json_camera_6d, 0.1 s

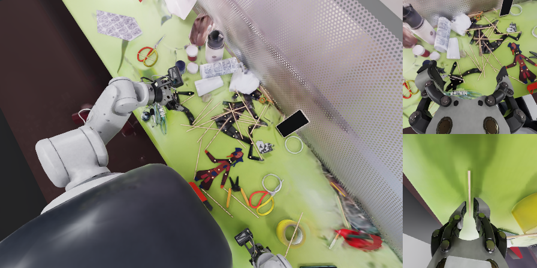R 235 502 914, 0 25 97, 83 -54 14, 15. L -71 -155 861, 75 -12 66, 33 92 -21, 121. Camera 1028, 0 -25 -97
{"right": {"position": [0.235, 0.502, 0.914], "rotation": [-0.555, -0.805, 0.210, 0.832, -0.539, 0.136], "gripper": 0.015}, "left": {"position": [-0.071, -0.155, 0.861], "rotation": [0.578, -0.371, -0.727, 0.331, 0.921, -0.206], "gripper": 0.121}}

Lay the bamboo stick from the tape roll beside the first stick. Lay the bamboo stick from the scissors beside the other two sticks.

{"right": {"position": [0.233, 0.503, 0.915], "rotation": [-0.560, -0.802, 0.209, 0.829, -0.542, 0.140], "gripper": 0.016}, "left": {"position": [-0.071, -0.155, 0.861], "rotation": [0.578, -0.371, -0.727, 0.331, 0.921, -0.206], "gripper": 0.121}}
